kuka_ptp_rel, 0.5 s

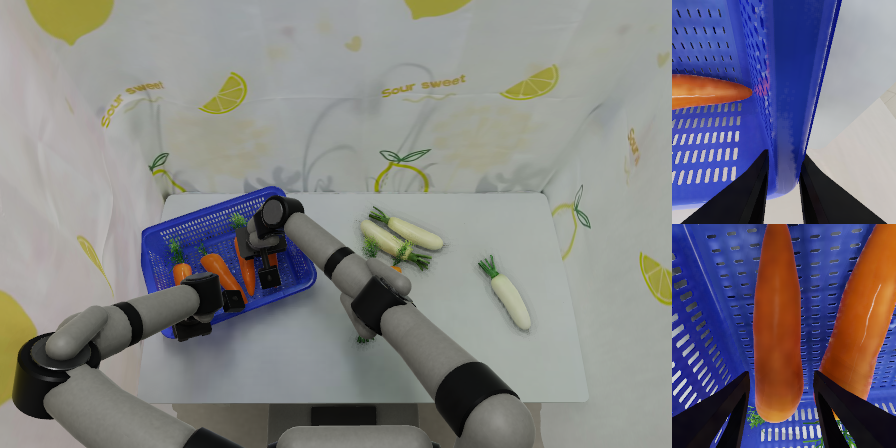R joints -42 -30 -41 -32 -101 -54 -55, 463 192 45, 15 2 -99, -26 97 -2, 47. L joints -85 57 -112 -106 31 57 -37, 256 337 97, -21 28 -94, -91 -39 9, 21. Camera 35 24 1194, 39 0 -92, 1 -100 0

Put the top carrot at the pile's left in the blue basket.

R: PTP_REL {A1 -11.22, A2 9.26, A3 -14.09, A4 -12.11, A5 32.57, A6 3.31, A7 -11.45}
R: GRIP(47.8)
L: GRIP(10.6)
